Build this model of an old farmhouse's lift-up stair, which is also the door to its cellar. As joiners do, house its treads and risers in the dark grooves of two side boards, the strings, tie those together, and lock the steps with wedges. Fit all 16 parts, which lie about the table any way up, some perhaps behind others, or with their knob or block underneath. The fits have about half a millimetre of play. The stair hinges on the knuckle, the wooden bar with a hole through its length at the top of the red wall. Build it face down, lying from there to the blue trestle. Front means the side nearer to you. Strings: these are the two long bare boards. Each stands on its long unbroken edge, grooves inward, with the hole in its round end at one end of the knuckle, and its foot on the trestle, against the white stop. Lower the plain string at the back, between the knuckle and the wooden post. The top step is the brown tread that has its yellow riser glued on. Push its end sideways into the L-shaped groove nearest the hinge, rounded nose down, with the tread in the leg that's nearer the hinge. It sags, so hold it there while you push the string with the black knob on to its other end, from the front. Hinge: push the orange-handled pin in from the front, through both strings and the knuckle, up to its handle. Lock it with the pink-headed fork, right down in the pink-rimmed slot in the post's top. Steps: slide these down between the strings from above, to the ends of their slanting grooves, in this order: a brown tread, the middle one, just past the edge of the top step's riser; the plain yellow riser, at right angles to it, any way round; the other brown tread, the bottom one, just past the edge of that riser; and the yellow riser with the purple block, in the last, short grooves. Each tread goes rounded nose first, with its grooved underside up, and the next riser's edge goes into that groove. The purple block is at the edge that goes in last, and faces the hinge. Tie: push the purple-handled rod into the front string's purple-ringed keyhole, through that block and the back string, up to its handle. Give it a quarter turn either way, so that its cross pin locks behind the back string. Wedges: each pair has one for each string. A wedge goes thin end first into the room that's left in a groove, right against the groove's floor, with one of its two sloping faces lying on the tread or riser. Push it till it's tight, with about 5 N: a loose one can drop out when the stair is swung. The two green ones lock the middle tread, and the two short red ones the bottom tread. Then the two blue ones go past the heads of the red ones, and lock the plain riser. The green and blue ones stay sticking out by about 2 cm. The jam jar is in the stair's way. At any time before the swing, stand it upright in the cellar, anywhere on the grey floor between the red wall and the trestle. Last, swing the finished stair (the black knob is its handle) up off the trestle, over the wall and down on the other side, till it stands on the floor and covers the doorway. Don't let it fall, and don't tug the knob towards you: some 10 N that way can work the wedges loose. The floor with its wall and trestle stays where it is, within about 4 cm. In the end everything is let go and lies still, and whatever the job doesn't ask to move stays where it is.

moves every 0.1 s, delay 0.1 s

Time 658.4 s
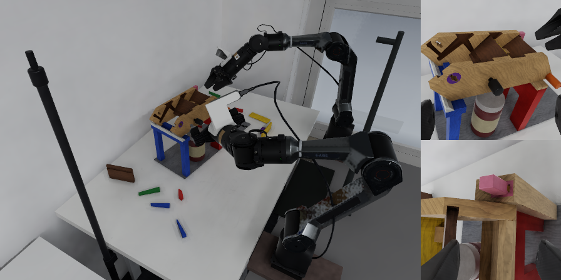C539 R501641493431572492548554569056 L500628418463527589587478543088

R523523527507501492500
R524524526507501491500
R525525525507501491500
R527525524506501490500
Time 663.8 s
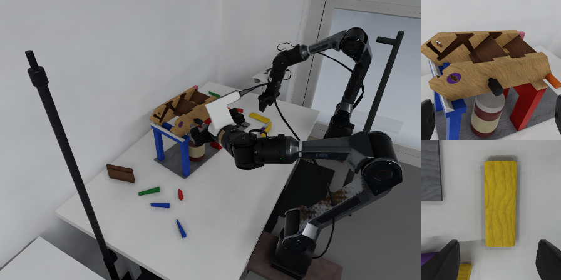C539 R560680520486599509562502578056 L500628418463527589587478543088

R505506500499500496500
R505506500499500496500
R505506499499500496500
R505506499499500496500
R505506499499500496500
R505506499498500496500
R505506499498500496500
R504505499499500497500
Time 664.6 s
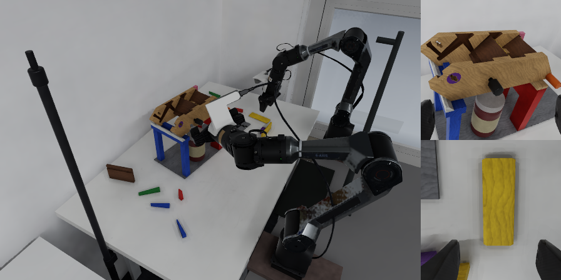C539 R561681520487599509562501578056 L500628418463527589587478543088

R503504499
R503504500
R503504500
R502504499
R502504499
R503504500
R503504500
R503504499
R503504499
R502504500
R502504500
R503504499
R503503499
R502503499
R502504499
R503504500
R503503499
R502503499
R503504499
R503504500
R503504499
R502503499
R502503500
R503504499
R503504499
R503504499
R502503499
R502503500
R502503500
R502503499
R502503499
R502503499
R502503499
R502503499
R502503499
R502502499
R502501499
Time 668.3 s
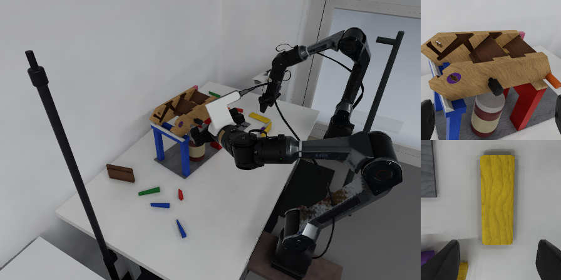C539 R561682520488599508562501578056 L500628418463527589587478543088

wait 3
R500511501
R498520502
R498518502
R496517503
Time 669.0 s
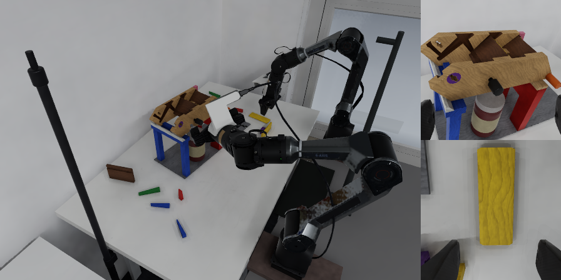C539 R562685520491599507562500578056 L500628418463527589587478543088

R495516504
R494517504
R495512503
R496509503
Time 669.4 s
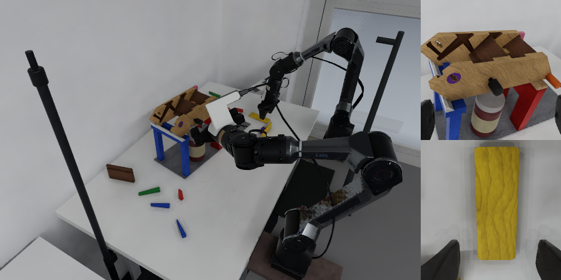C539 R561692520491599507562500578056 L500628418463527589587478543088

R496508503
R496508503
R496508503
R496508503
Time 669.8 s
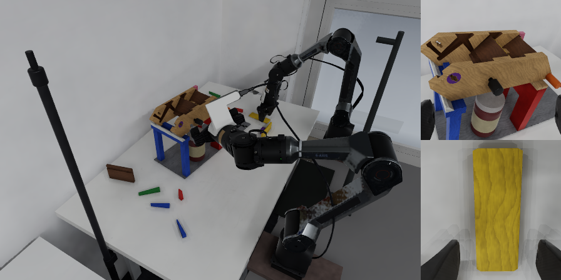C539 R561694521491599507562500578056 L500628418463527589587478543088

R496508503
R497507502
R497504502
R497501502
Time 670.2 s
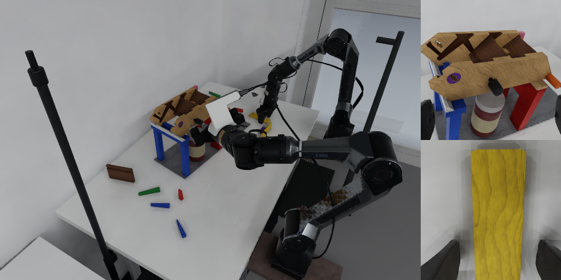C539 R561697521491599507562500578056 L500628418463527589587478543088

R497499502
R497499502
R497499502
R497499502
R497499502
R497499502
R498499502
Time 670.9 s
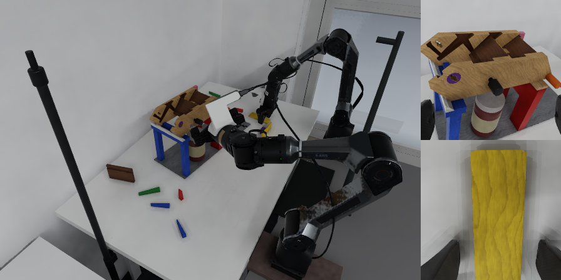C539 R560697521490599508562500578056 L500628418463527589587478543088

hold
hold
hold
R501500500500500500460
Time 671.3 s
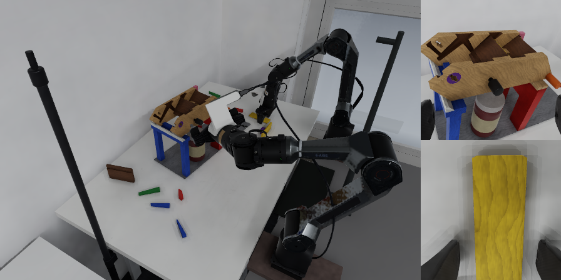C539 R560697521489599508562500578056 L500628418463527589587478543088

R501500500500500500460
R500500500500500500460
R501500500500500500469
R501500500500500500469
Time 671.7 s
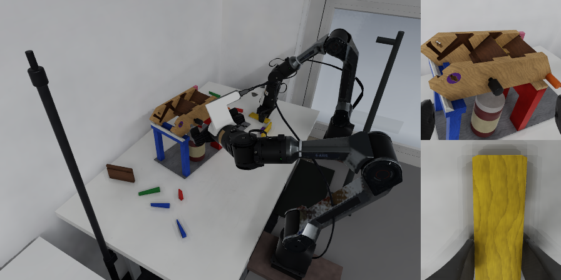C539 R560697521489599508562500578033 L500628418463527589587478543088

R501500500500500500469
R501492500
R501485500
R501478500
R500473501
R498478501
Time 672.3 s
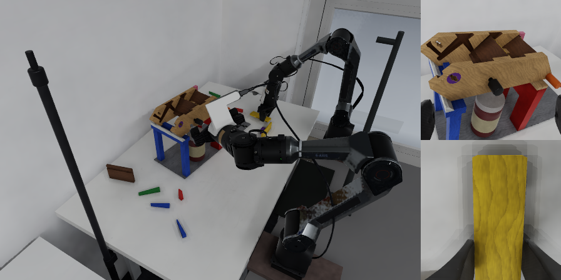C539 R561693521490599508562500578033 L500628418463527589587478543088

R498486501
R499492500
R499494500
R498494500
